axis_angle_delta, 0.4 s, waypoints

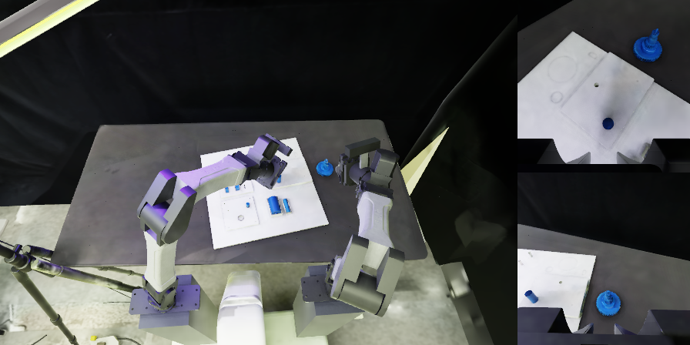R 325 -311 140, 88 23 -42, 26 -97 0, 26. L 343 -83 67, 45 -43 -78, -70 -71 -1, 33. Camera -196 -26 926, 56 -2 -83, -6 -100 -2

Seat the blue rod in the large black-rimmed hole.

right position: 0.0 0.1 -0.1; rotation: -0.10 0.99 0.09 0.3; gripper: 2.6
left position: 1.3 -1.8 1.9; rotation: -0.76 -0.65 -0.05 6.1; gripper: 3.4
